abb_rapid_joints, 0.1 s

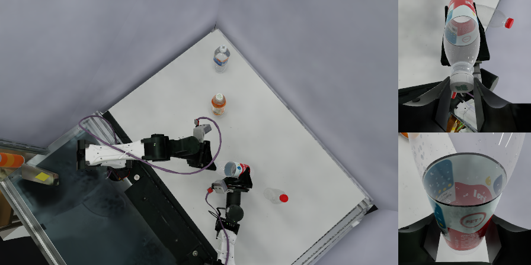R joints 32 97 33 61 -15 -50, 382 -56 151, 69 72 -4, 49 -43 76, 55. L joints -34 78 77 -39 10 -78, 288 37 267, 53 -56 -64, 39 -51 77, 29. Camera 223 27 1247, 11 14 -98, 77 -63 0
T_ROB_R: MoveAbsJ [32.1,96.7,32.8,61.2,-15.1,-50.3], vmax, fine, tool0;
T_ROB_R: g_MoveTo 55.0;
T_ROB_L: MoveAbsJ [-33.9,78.3,76.6,-38.6,9.6,-78.1], vmax, fine, tool0;
T_ROB_L: g_MoveTo 29.4;

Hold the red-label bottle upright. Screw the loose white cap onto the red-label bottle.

T_ROB_R: MoveAbsJ [32.2,96.4,33.1,62.2,-15.5,-50.3], vmax, fine, tool0;
T_ROB_R: g_MoveTo 14.1;
T_ROB_L: MoveAbsJ [-34.9,80.9,80.4,-40.0,7.7,-57.2], vmax, fine, tool0;
T_ROB_L: g_MoveTo 0.0;
